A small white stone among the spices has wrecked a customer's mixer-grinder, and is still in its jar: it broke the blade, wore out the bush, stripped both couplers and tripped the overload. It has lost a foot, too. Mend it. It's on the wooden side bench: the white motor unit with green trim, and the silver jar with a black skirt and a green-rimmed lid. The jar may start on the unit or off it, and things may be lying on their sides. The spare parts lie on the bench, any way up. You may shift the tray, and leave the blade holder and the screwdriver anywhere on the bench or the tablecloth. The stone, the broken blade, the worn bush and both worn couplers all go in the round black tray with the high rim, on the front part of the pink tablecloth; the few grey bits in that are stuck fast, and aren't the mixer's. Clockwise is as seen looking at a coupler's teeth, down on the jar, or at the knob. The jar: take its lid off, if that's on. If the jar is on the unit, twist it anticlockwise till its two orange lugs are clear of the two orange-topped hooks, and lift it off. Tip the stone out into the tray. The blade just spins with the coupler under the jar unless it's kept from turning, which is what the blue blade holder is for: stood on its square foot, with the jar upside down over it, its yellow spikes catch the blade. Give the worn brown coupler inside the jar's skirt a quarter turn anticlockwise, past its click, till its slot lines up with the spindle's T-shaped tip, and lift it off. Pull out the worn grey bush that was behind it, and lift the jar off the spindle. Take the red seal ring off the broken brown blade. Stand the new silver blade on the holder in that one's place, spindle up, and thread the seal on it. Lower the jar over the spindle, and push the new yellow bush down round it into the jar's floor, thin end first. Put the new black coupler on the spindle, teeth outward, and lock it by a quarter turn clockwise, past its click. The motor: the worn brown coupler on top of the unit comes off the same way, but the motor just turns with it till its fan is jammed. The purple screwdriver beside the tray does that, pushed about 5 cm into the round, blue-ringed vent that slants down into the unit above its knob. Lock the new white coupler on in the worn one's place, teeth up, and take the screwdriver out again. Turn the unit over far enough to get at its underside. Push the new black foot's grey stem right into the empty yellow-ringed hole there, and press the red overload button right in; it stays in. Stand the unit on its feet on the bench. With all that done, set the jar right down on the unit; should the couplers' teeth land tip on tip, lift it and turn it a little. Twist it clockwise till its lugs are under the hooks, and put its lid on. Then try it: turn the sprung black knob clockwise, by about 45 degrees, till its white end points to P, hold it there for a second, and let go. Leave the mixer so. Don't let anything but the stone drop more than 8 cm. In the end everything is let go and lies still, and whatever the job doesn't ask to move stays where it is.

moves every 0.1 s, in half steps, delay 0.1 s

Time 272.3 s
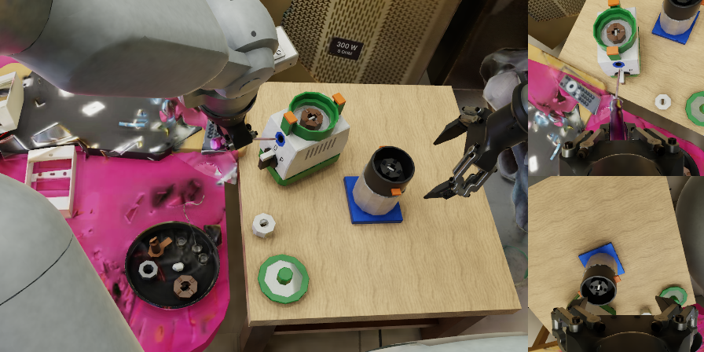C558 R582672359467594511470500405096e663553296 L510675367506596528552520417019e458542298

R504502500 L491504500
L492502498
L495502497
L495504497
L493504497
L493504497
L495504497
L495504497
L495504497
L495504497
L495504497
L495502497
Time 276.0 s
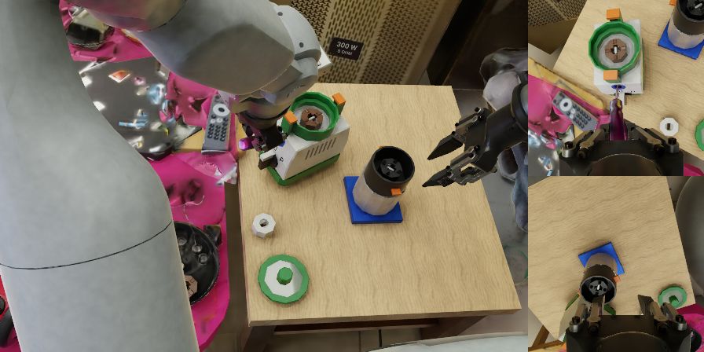C558 R583672359468594511470501405048e656547296 L521685375505596529553522418019e476544310

hold
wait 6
L500500500500500500526
L500500500500500500526
L500500500500500500522
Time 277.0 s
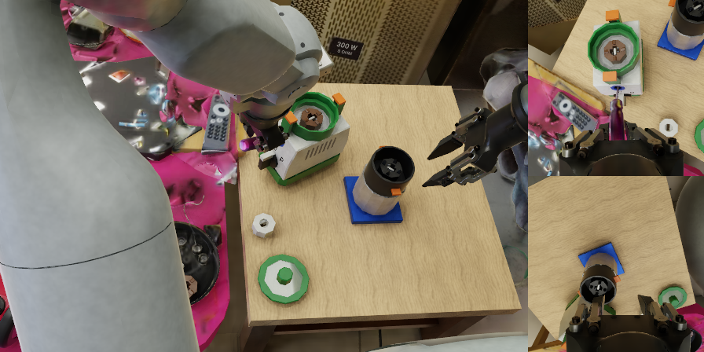C558 R583672359468594511470501405048e656547296 L521685375505596529553522418038e476544310

L500500500500500500506
hold
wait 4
L499472493
L497442483
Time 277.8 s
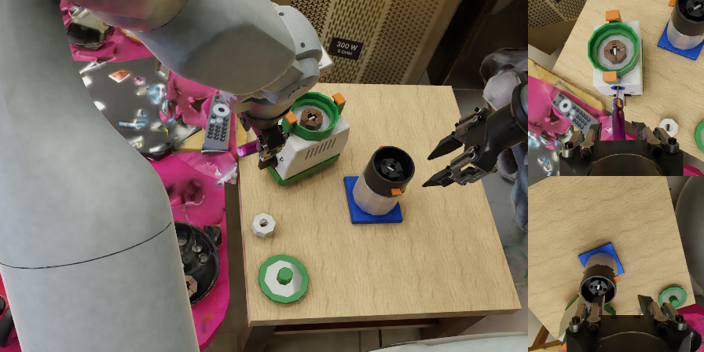C558 R583672359468594511470501405048e656547296 L521682374505596529553522418043e476543308

L509440495495514497500
L520456509489526495500
L525468531491530491500
L531478538491532491500
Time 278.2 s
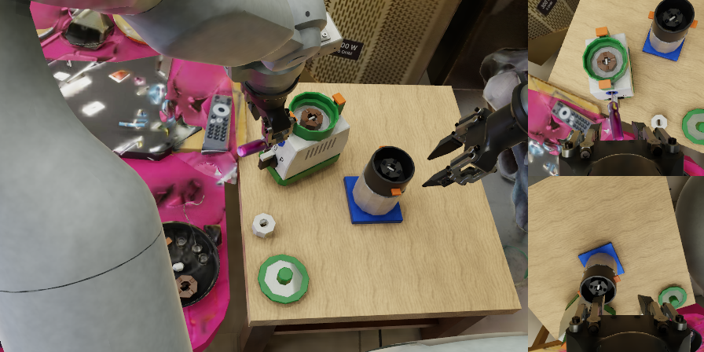C558 R583672359468594511470501405048e656547296 L525674375512597521539515409043e475541306

L533490539489532491500e513524530
L535494545492532490500
L534500546494530489500
L533504544494530489500
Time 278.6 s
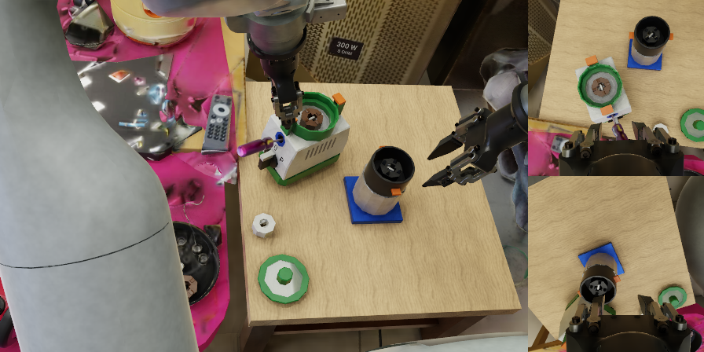C558 R583672359468594511470501405048e656547296 L532673382524597509517505402043e476547312

L520502529496518494500e482544529
L514504526499516493500e472548527
L523506522496520489500
L520510524497518492500
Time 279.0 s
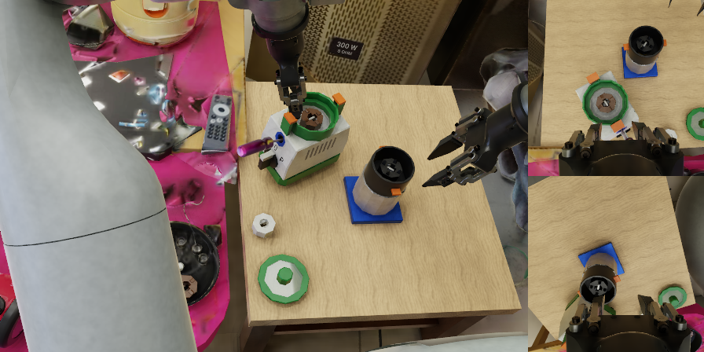C558 R583672359468594511470501405048e656547296 L538675387531595501500501400043e474556318

L511504518500510496500e490534517
L506506511500508496500e480534515
L509508509498510495500
L508510510498510495500
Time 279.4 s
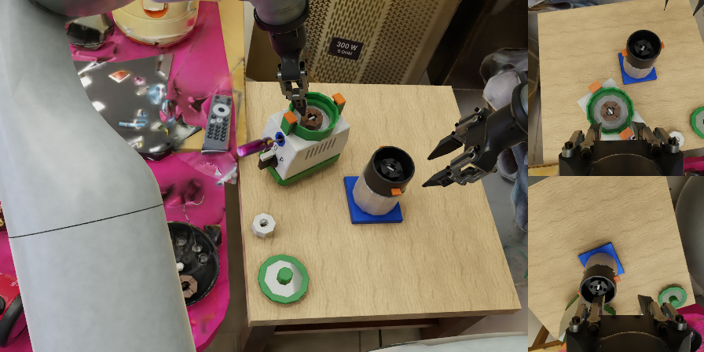C558 R583672359468594511470501405048e656547296 L540677389534594498492501400043e473563322

L506508511500508496500e491530514
L503508508499508497500e486530511
L506506507498506495500
L507506508498506495500
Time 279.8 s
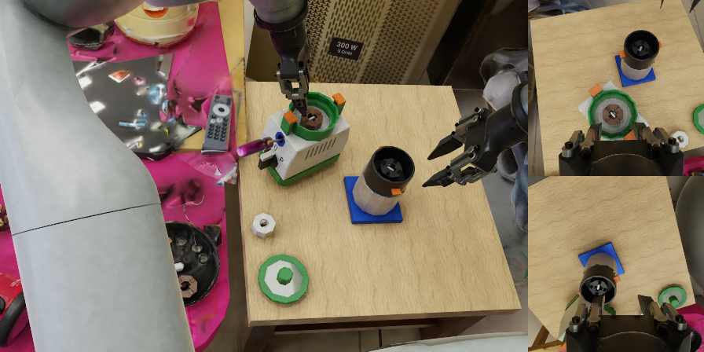C558 R583672359468594511470501405048e656547296 L541679390537593495487500401043e472567324

L501504507
L500502504
Le493508501
Le491508500
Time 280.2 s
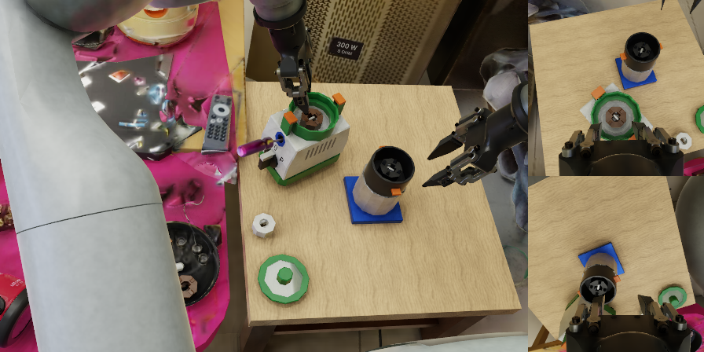C558 R583672359468594511470501405048e656547296 L542679391537593494485500401043e472569325

hold
hold
hold
hold
hold
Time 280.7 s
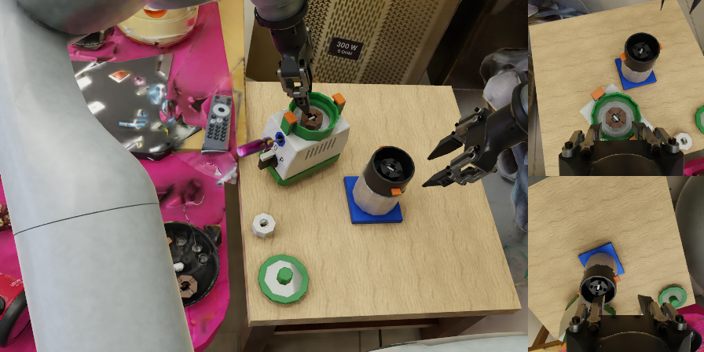C558 R583672359468594511470501405048e656547296 L542679391537593494486500401043e472570325

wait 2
L507516499500502500500
L512530499
L514534498500504500500
L511524501
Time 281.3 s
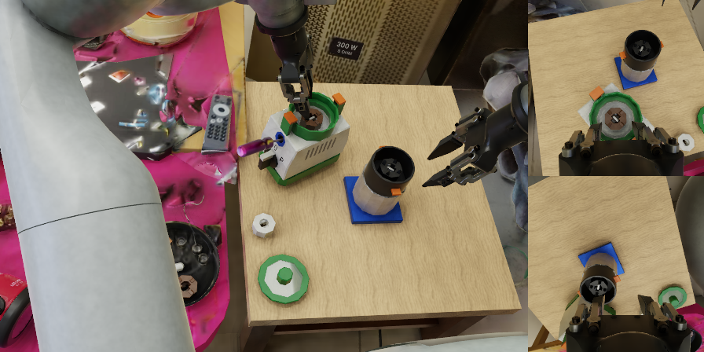C558 R583672359468594511470501405047e656547296 L543683391537593494484499401043e472572327

L508518502e490526507
L506516501e487526505
L510512498
L508510502
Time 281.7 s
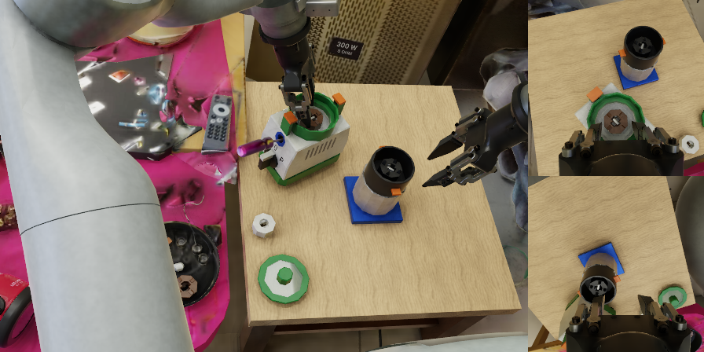C558 R583672359468594511470501405047e656547296 L545687390537593493484500401043e472576328

L506510501
L506510501
L507510499e489520504
L504508500e488522503
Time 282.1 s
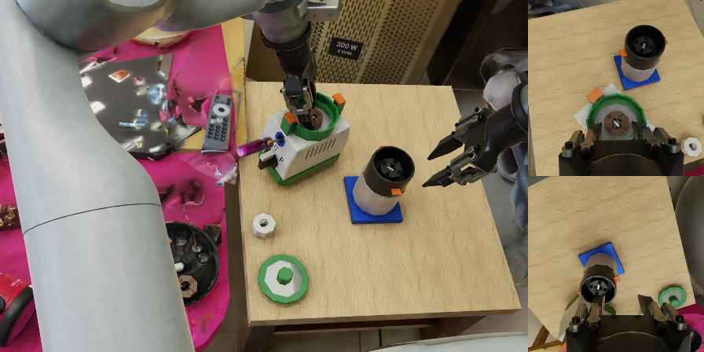C558 R583672359468594511470501405047e656547296 L545689391537593494484500401043e472578328

L504502500
hold
hold
hold
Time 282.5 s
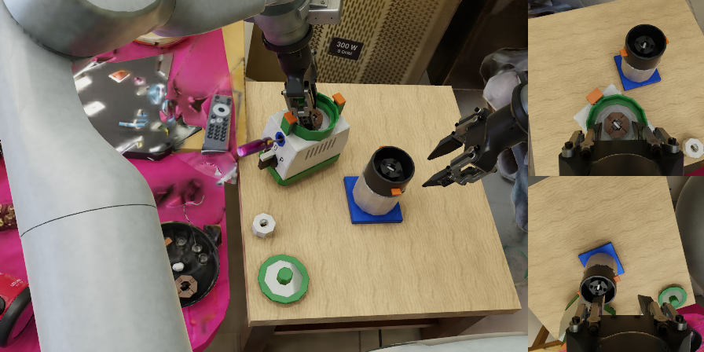C558 R583672359468594511470501405047e656547296 L546689391537593494484500401043e471580329

hold
L500500500500500500460
L501500498500500500460
L501500498500500500466
L500500500500500500466
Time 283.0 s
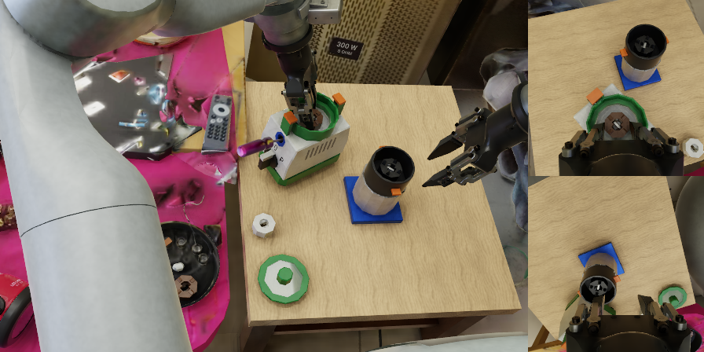C558 R583672359468594511470501405047e656547296 L546689391537593494485500401035e470580328

L502500501500500500466
L500500500500492500490
L498500499500484500490
L499500497500482500490
L499500497500482500490
L498500499502472501490e470502488
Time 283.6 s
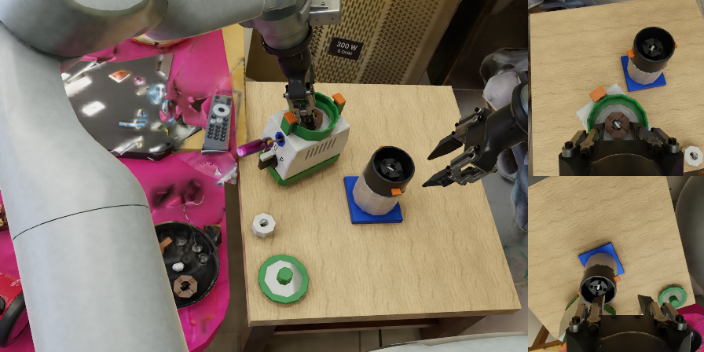C558 R583672359468594511470501405047e656547296 L545689391538593500500500400035e466580327

L498500499502464501490e466500487
L500500496500462500490
L500502496500464500490
L499500497500464500490
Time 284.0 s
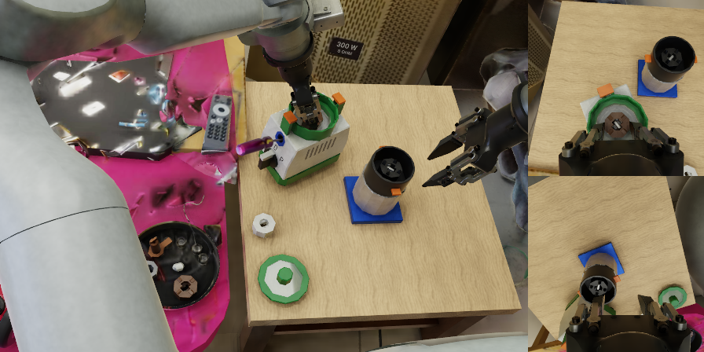C558 R583672359468594511470501405047e656547296 L545689392536593510524500403035e462579325

L501502494500462500490e495480491
L502502492500462500490e503472493
L497502492499464502490
L499502493497464501490
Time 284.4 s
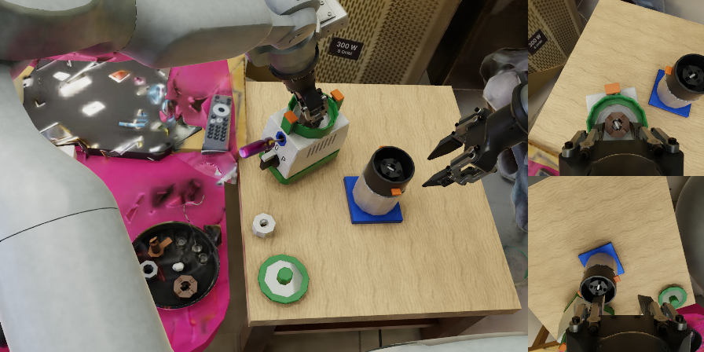C558 R583672359468594511470501405047e656547296 L545689392532592520551501414035e461577324

L499502493500464500490e508482497
L499502493499464502490
L499502493499464502490
L501502494500464500490e530468501
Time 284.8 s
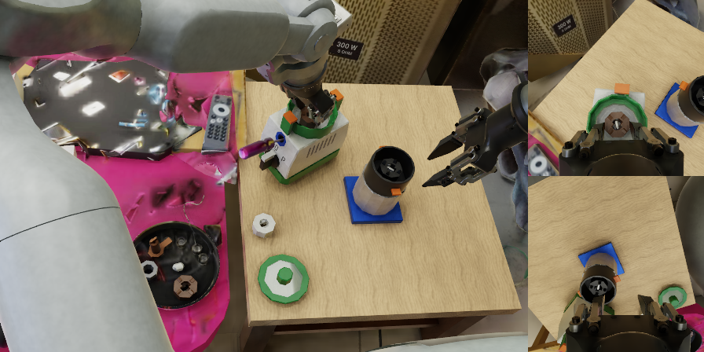C558 R583672359468594511470501405047e656547296 L545689392526592528573500432035e462574324

L501502494500464500490e537460502
L495502496500464504490
L492502498501462503490
L494502499499462502490
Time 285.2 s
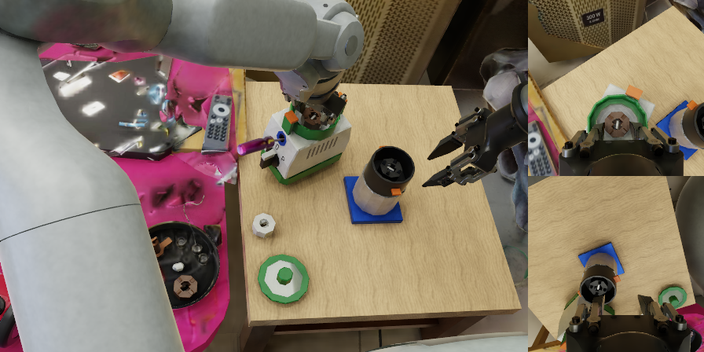C558 R583672359468594511470501405047e656547296 L545689391516592534591499458035e468571325

L495502497499462502490
L496502498499462502490e500532513
L496502498499462502490e493546515
L500504496500460500490
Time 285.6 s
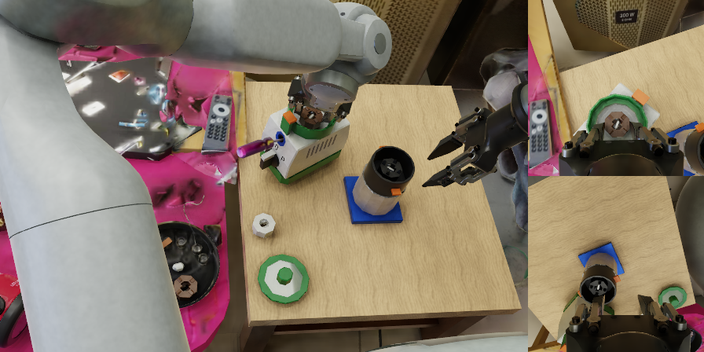C558 R583672359468594511470501405047e656547296 L545689391507593537598500482035e470575327

L499504497500462500490
L499502497500462500490e496566518
L499502497498462499490e492582518
L499504497498478499490
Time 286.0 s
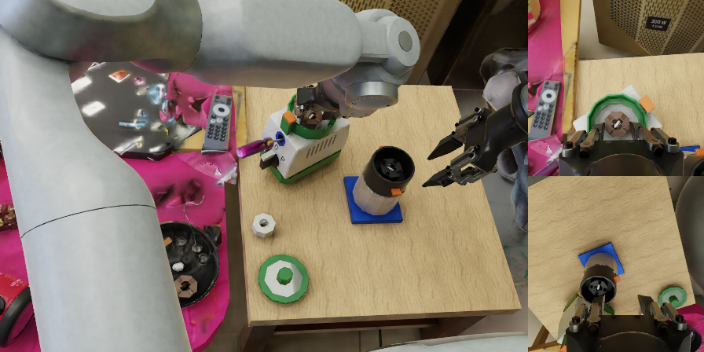C558 R583672359468594511470501405047e656547296 L544689391496592538599500510035e470583329

L499504497498492499490
L497502497
L497502497
L497502497
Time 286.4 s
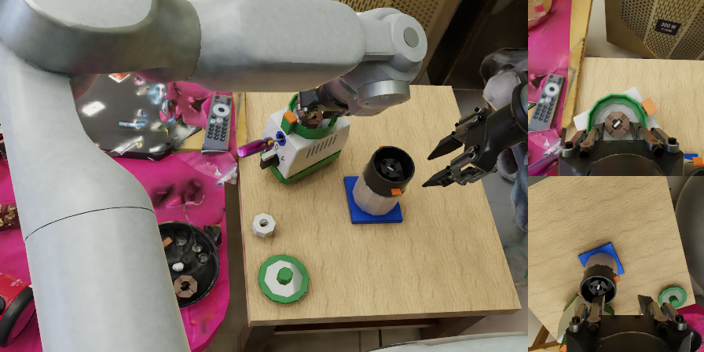C558 R583672359468594511470501405047e655547297 L545689391495593538599500514035e470587330

L497502497
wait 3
R471506496498514499500 L499488497
R442512491498530499500 L498474499
R449510485499518497500 L502476501e483526499
R451518486499514497500e449480529 L505464504e478532499
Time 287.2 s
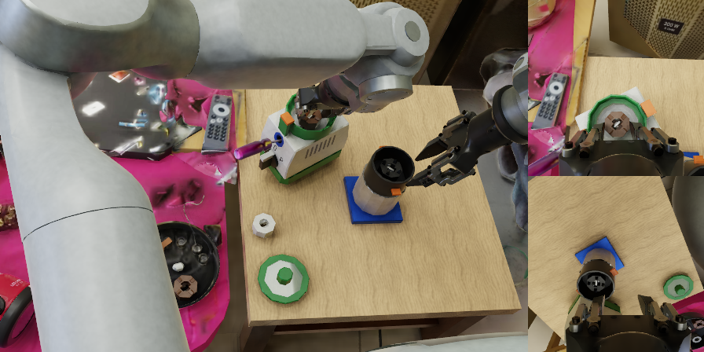C558 R576674358471595514457500410047e651546301 L544686391494593537599501514035e469587330

R442526493498522499500e432480541 L504456500
R437532484499520497500 L506444505
R437534484499518497500 L481450502501510498490e460508486
R435538483499518497500 L455458497500518500490e435514474
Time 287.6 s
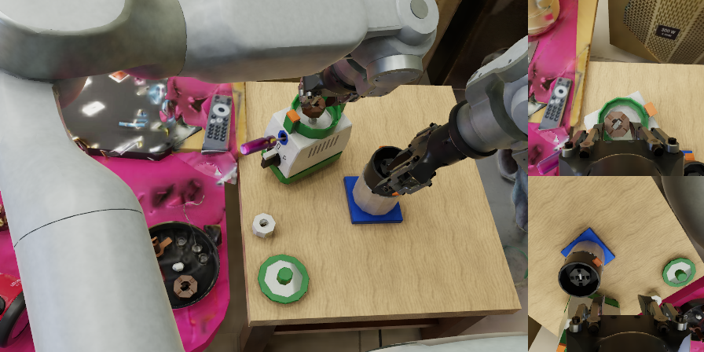C558 R564680357474595519442500419047e640544309 L542677390495593536599501511035e464589328

R433538487501518498500 L443464496498520499490
R459522490500510500500 L472476498501512498490
R459524490500510500500 L468480492501512498490
R448532494500518500500 L455484479500522500490
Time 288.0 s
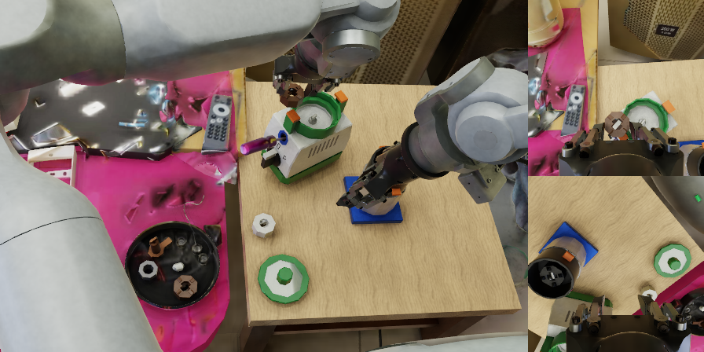C558 R555685355477595522432500427047e629547317 L533674388499594534600501500035e452590322

R434542485500518500500 L435480479500522500490
R457524493502510501500e478536538 L465488486501514498490
R459526492500510500500e485548542 L468498479501514498490
R446532497501520503500 L459502466500520500490
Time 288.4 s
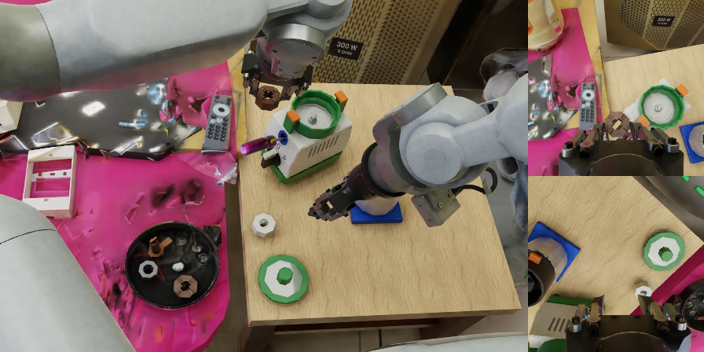C558 R546692353480595525424501435047e620553326 L523672384504594534599500487035e441589315

R435542492501520503500 L441502460500522500490e439486441
R457526493500510500500e481552537 L468502474500514500490e467478463
R462530496502512501500e489566539 L468510470499514502490
R450538499502522505500 L462516458500520500490
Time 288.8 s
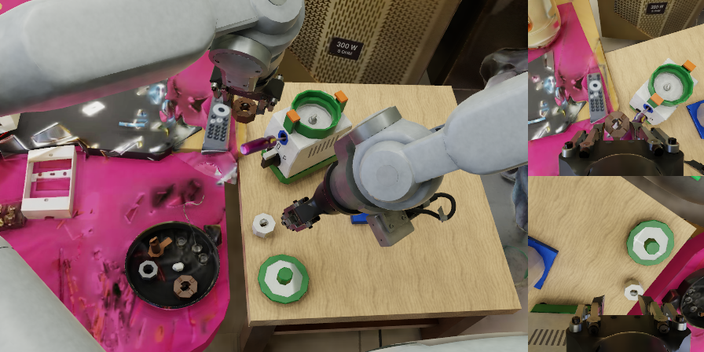C558 R536701352483594529415501447047e612565334 L514673377509594533596500473035e432584304

R443550489501524503500 L446520449498520499490
R460530495502512501500e482568529 L469510466499512502490e495414458
R482510496e519556520 L465512466501512503490e496432461
R494496504 L461522456500520500490
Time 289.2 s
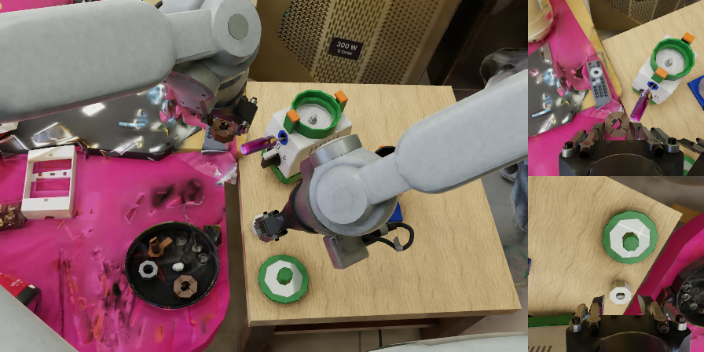C558 R531706351485594530412501453047e609575339 L508674370513594532593500464035e428576295

R496494505 L449528443497520501490
R498498504e523526506 L454528441499520502490e485462442
Re528534506 L458528439500522500490e481474441
L460532438498520499490
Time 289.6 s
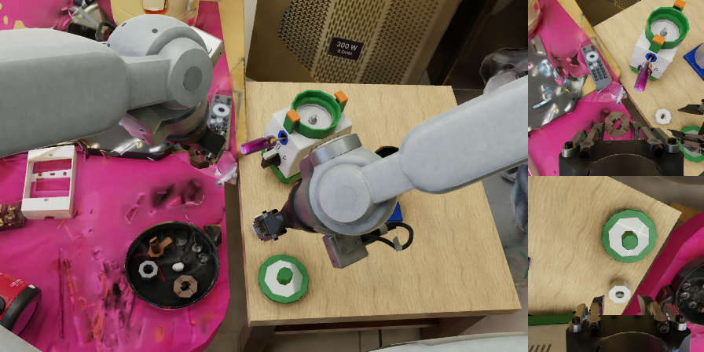C558 R531706351485594530412501453047e613579340 L499680360517594530586500450035e425569284

R496496505 L464534439500518500490
R498498504 L471536438501520498490e474510446
R498498504e522528504 L476538434499520497490e480506449
Re526534505 L478542437498520499490
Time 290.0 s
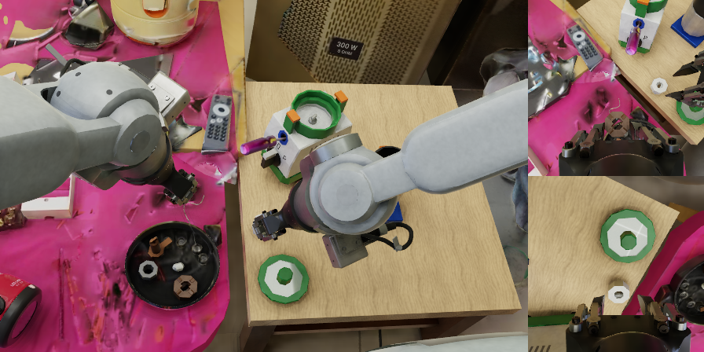C558 R530706351485594530412501453047e615582341 L492688347522594527577500437035e418572272

R497498503 L485544436501520498490
R497498505 L489544438501518498490
R500500504 L498546437499518497490e501486483
R500498504e517520501 L501548441501518498490e513468501
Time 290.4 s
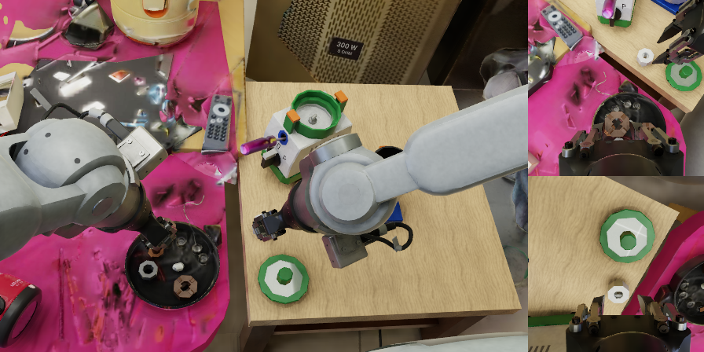C558 R530706351485594530412501453047e617586341 L490697336527593526568500427035e416575265

R500498504e519524502 L495550438500518500490
L500530458498510499490
R498498504 L503530475499504497490e513480528
R500498504 L502538486501506498490e517482543
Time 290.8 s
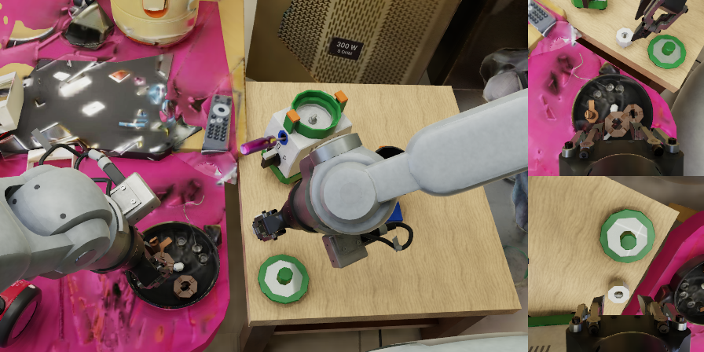C558 R530706351485594530412501453047e619588342 L491702330530592525564500423035e417573267

R500498504 L496546476497506501490
Re513520501 L497536488
Re515524500 L501520494
L501514503
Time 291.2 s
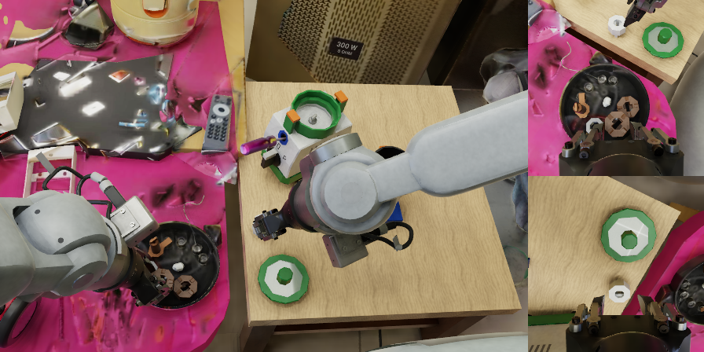C558 R530706351485594530412501453047e620590342 L490710326530593522562499422035e419573273

R498498504 L502514505e506500520
L500514504e506500520
L498512504
Re509516500 L500510504
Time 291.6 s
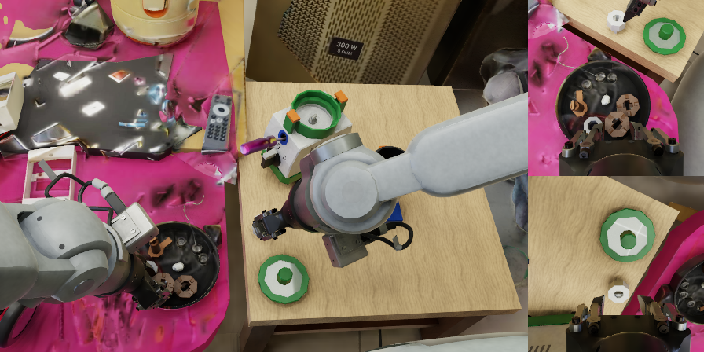C558 R530706351485594531412501453047e621592342 L491713326531592523562499421035e419574275

Re511518501 L498512504
L494516499
L491518496
L491518496
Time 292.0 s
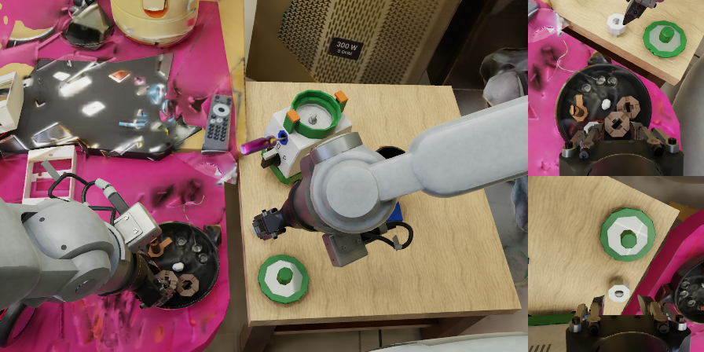C558 R530706351484594530412500453047e622594342 L491714327531592524562499421036e419575277

L491514496
L491510496
L491508496
L491508496
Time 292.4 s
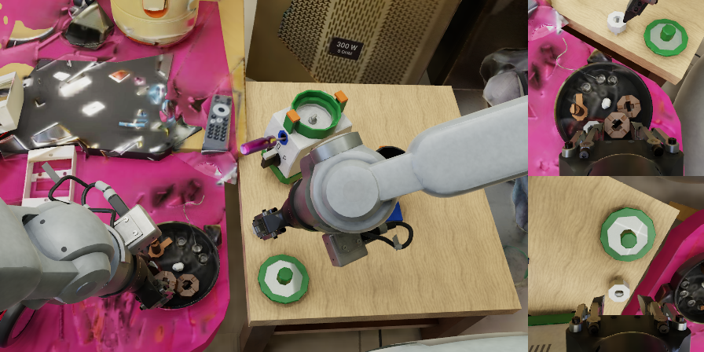C558 R530706351484594530412500453047e622594342 L491714327531592524562499421036e419575277

L491508496
L491506496
L491506496
L491506496
L491508496
L491508496
L491506496
L493506497
L491506496
R498522510 L491506496499502502514
R494542522 L491506496499502502507
R498534514 L491506496499500502506
R498526508 L492486494
R495526506e499530502 L489474491
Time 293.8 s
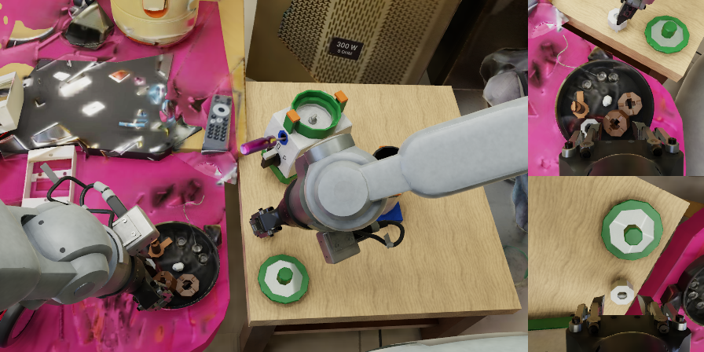C558 R529712355484594531412501453047e621598343 L489713327530592524562500421043e419574275

R497530505e499534502 L492470490
R497516501 L495482491
R497502503 L497486492
R496500498 L495486491
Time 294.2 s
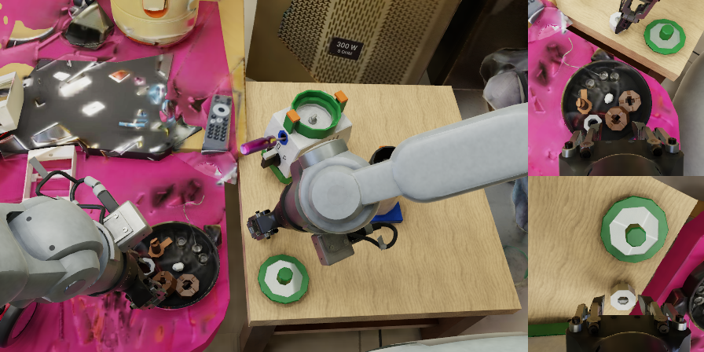C558 R529715356485594531411501454047e620602343 L488710326530592524562500421043e419571271

L495484491
Re507516499 L496488494
Re510518498 L496490494
L496490494
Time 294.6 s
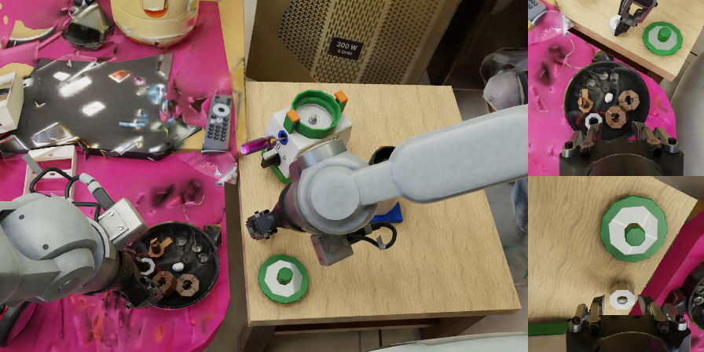C558 R529715355485594530412501453047e621603343 L487707325530592524562500421043e419568268

L497490492
L497490492
L499494493
L500498496
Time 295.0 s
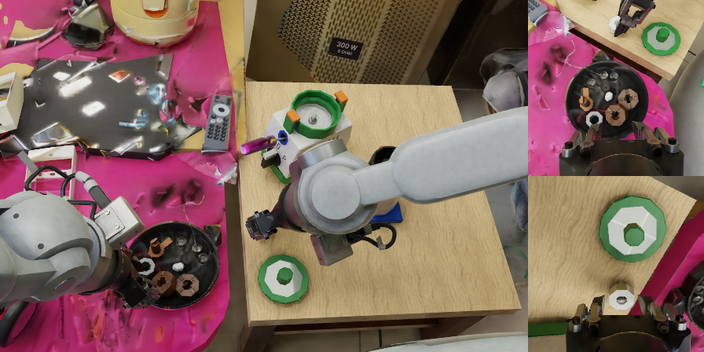C558 R529715355484594531412501453047e621604343 L486705324530592524562500421043e419567267

Re507510499
Re507510499
hold
hold
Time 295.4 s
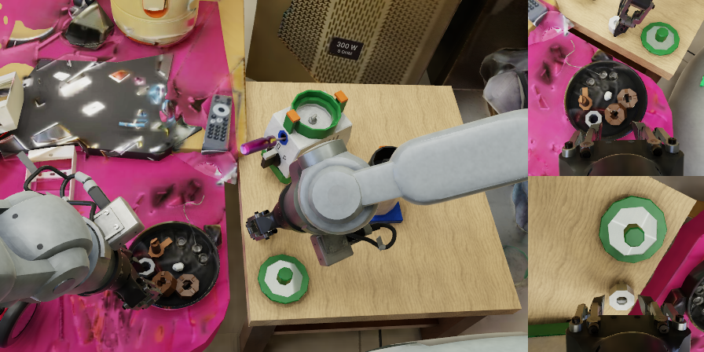C558 R529715355484594530412500453047e622605343 L487705324530592523562500421043e419566267

hold
hold
R500500500500500500460
R500500500500500500460
R500500500500500500463
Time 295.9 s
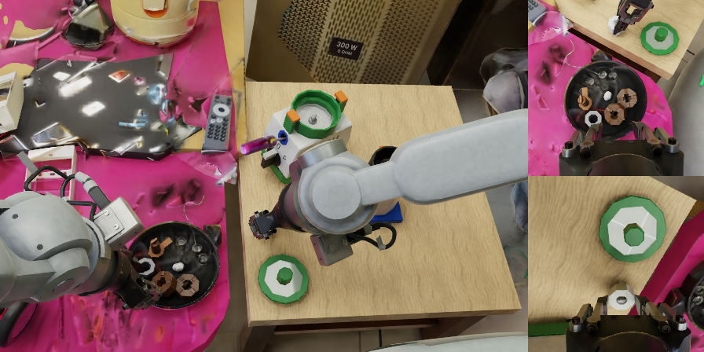C558 R529715355484594530412500453035e622605343 L487705324530592523561500421043e419566267

R500500500500500500466
R500500500500500500466
R500500500500500500466
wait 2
R500472500 L516490508502494486500
R502446501 L533480515504486471500
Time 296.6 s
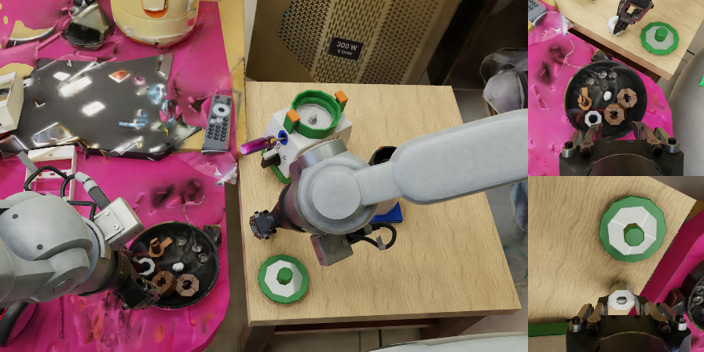C558 R529712355485594530411501454035e626603342 L490703325536590525563496422043e418568264

R497428501492502516490 L533476520504482467500
R500430496487504529490 L530476521503482466500
R512436499487506534490 L530476521503482466500
R511440496487506534490 L529478522503484466500
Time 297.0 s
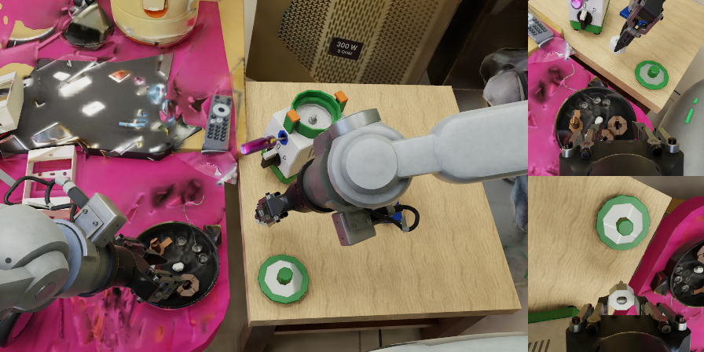C558 R529699354467592523413480456035e639600336 L498698328555577532569481430043e415574257

R512444497484508535490 L530478521501486465500
R512446497484510535490 L528478522499486464500
R514452498485510533490 L530478521499486464500
R512458492485510533490 L529478522499486464500
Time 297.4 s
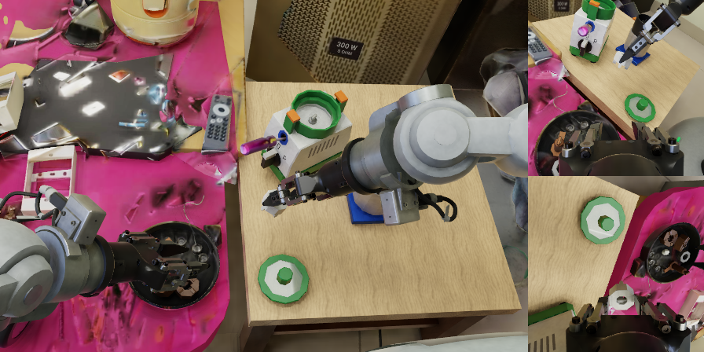C558 R530689353447583515419455464035e656602326 L505692332570561538567462436043e412584252

R511460494482510534490 L531478519497488463500
R512464492482510534490 L530478521495490463500
R514466498483512532490 L530474525497490463500
R513470495483512532490 L529474529497490463500
